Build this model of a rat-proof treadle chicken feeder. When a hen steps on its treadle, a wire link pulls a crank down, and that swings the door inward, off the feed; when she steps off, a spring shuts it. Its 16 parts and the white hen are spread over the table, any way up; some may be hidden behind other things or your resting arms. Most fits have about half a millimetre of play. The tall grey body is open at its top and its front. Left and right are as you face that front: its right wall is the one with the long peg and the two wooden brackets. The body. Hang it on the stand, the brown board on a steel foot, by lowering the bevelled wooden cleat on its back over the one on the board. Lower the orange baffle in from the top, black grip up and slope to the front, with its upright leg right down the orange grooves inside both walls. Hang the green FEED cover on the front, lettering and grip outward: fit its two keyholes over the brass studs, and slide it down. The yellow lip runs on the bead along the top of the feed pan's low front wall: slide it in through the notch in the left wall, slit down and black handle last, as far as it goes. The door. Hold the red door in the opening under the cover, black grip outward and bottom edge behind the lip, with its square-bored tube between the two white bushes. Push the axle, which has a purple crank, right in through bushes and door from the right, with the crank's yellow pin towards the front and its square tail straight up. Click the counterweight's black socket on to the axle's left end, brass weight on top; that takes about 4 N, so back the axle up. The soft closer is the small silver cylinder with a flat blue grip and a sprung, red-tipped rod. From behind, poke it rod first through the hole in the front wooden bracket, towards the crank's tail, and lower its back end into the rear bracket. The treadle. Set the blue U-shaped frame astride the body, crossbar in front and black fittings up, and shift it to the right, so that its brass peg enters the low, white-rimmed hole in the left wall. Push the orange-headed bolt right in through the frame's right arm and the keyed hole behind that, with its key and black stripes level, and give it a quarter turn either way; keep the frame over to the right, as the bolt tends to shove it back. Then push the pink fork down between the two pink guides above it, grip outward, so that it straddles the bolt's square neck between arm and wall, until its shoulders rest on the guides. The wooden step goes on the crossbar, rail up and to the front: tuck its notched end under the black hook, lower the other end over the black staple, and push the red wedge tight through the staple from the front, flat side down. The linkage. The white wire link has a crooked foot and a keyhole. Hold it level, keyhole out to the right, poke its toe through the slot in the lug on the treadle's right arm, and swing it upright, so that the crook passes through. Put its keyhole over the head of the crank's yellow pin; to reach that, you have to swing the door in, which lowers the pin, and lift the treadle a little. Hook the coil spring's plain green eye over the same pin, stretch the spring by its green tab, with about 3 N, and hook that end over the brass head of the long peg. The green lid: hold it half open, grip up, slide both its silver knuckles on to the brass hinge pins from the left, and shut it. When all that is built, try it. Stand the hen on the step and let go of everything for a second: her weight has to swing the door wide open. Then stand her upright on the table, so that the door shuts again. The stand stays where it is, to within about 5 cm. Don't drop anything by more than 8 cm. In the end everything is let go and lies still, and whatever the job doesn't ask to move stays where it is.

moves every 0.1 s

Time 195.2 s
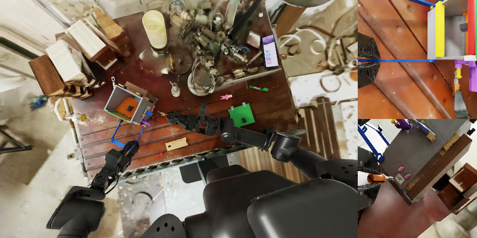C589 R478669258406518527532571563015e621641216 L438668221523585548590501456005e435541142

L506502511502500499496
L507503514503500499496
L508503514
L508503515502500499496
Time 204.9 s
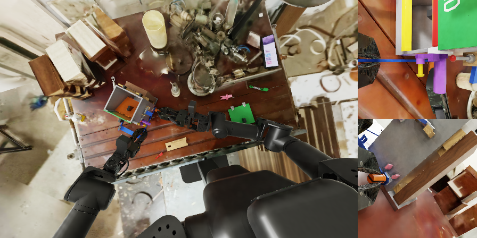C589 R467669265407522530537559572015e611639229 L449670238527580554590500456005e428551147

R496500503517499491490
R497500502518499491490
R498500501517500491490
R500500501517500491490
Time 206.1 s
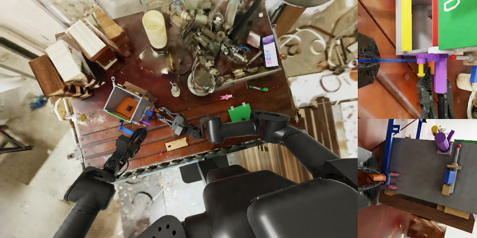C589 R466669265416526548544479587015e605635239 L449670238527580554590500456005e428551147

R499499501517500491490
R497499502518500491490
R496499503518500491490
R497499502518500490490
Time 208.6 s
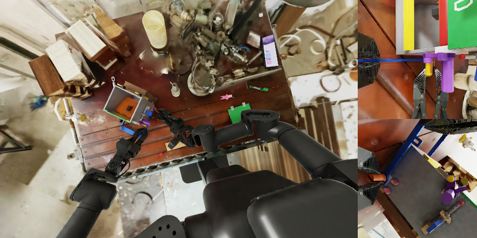C589 R466669265422518560532429563015e596633242 L449672238529574561590500456005e427554148

L498505501
L498503501
L498501501
L498501501
L498501501
L498500501
L498500501
L498501501
L498500501
L498500501
L498500501
L498500501
L498500501
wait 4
R500500500500500500514 L499500500500500500514
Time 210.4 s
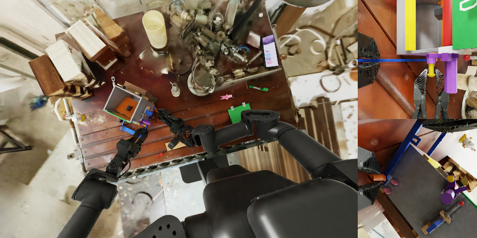C589 R466669265422518560532429563015e596633242 L449673239530573562590500457006e427555148

R500500500500500500511 L499500500500500500511
R500500500500500500509 L499500501500500500509
L498500501
L498500501
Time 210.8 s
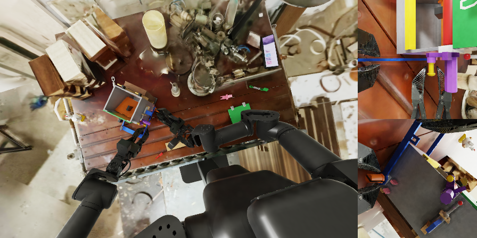C589 R466668265422518560532429563024e596633242 L449674239530573561590500456015e427555148

L498500500
L498500500
L498500500
L498499501
L498499501
L498500500
L498500500
L498500500
L498500500
L498500500
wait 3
R507498494 L497495497
R514497489 L495490493
R524498482498499500500 L494485488
R531498478496498500500 L494482485
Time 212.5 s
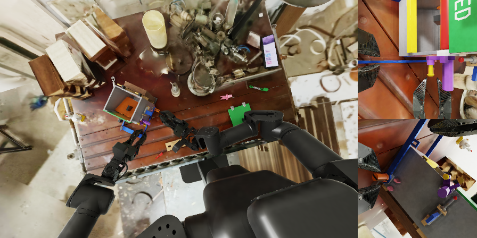C589 R473666260421518559532431564024e603633243 L447669235530573562590500456015e429551146

R538501483488493498500 L495485486
R542503490481489496500 L497489489
R548496507483490495500e566477514 L500495494
R551492513486491495500e565472510 L501499498
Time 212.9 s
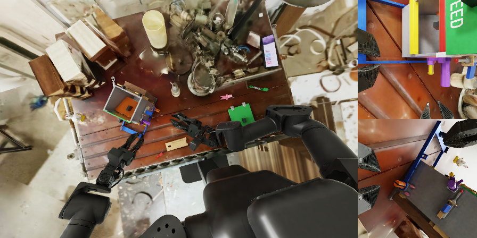C589 R489667255415536539516448584024e624626247 L445665232529573562590500457015e432547143

R556492516487492493500 L502500500
R558491520489493491500 L502500500
R560488526491494489500 L502500500
R563489527492495488500e550454497 L502500500
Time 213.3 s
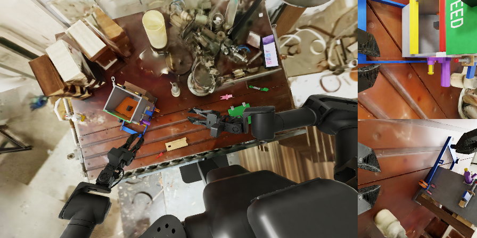C589 R512665260418554520498464593024e646610251 L445665232529573562590500457015e432547143

R564488531493497487500e545456492 L502500500
R565492530493498486500
R563492531494498485500
R563493532494499484500
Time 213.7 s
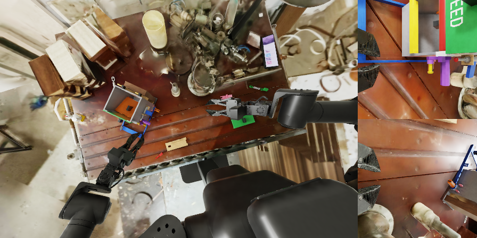C589 R538663269431572507486478597024e661593248 L445665232529573562590500457015e432547143

R562493533494501484500
R563495533494502484500
R562496532494503483500e509484493
R563497532494503482500e505490496
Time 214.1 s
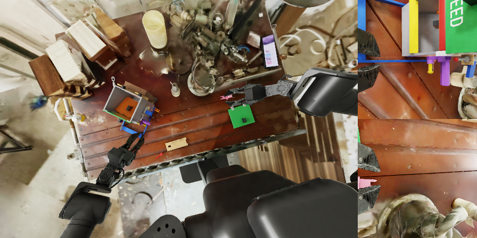C589 R564662280452587499483492598024e666583246 L445665232530573562590500457015e432547143

R547497523494504487500
R535496517495504490500
R517496510498502495500
R504498506
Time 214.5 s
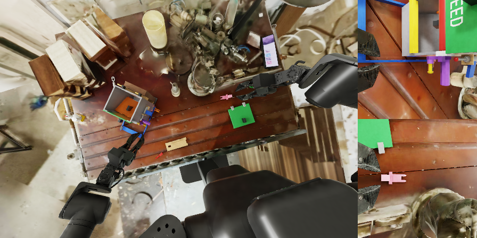C589 R575661286462592495487500599024e666581247 L445665232530573562590500457015e432547143

hold
hold
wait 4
R497509499500500500515
R493518498500500500515
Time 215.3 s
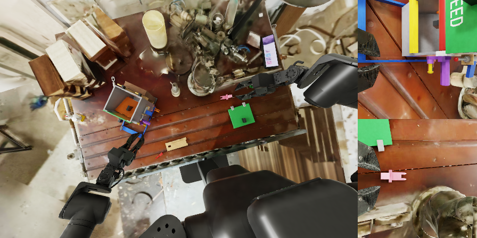C589 R575663287462592496487499599031e665582247 L445665232530573562590500457015e432547143

R491523495499500499511
R491522495499500499505
R492519496
R494516497
